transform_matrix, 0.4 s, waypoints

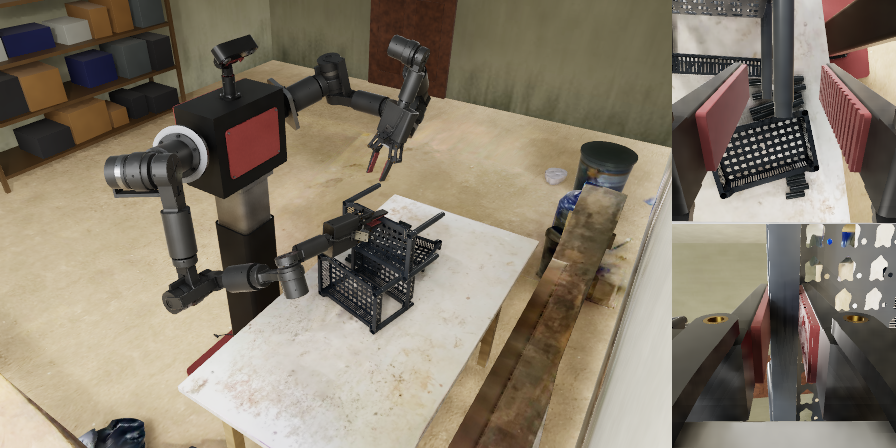R 481 3 345, 18 98 -13, -2 -13 -99, 15. L 390 127 402, -21 -23 -95, -97 18 17, 44. Camera 1064 -1096 1165, -46 68 -56, 83 56 0
right matrix: 0.983 -0.016 0.181 0.481 -0.181 -0.125 0.975 0.003 0.007 -0.992 -0.126 0.345; gripper: 0.015
left matrix: -0.134 -0.968 -0.214 0.390 -0.956 0.182 -0.228 0.127 0.260 0.174 -0.950 0.402; gripper: 0.044

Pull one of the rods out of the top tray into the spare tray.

right matrix: 0.983 -0.019 0.181 0.481 -0.182 -0.124 0.975 0.003 0.004 -0.992 -0.125 0.345; gripper: 0.000
left matrix: -0.128 -0.969 -0.212 0.380 -0.957 0.177 -0.230 0.119 0.261 0.174 -0.950 0.362; gripper: 0.046
